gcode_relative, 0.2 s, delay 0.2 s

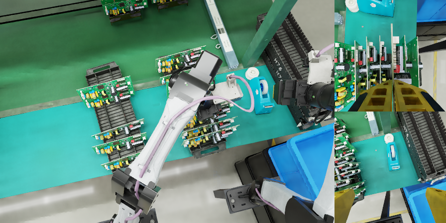R 252 -335 308, 46 -10 -88, -23 -97 0, 94. L 289 -121 224, -1 -47 -88, -100 -5 4, 2. Camera 80 71 939, 30 -7 -95, -23 -97 0

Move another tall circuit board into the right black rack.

T1 G91 G1 X0.0 Y0.0 Z0.0 A0.0 B0.0 C0.0 S94.4
T2 G91 G1 X-0.7 Y0.3 Z-6.3 A0.0 B0.0 C0.0 S0.0
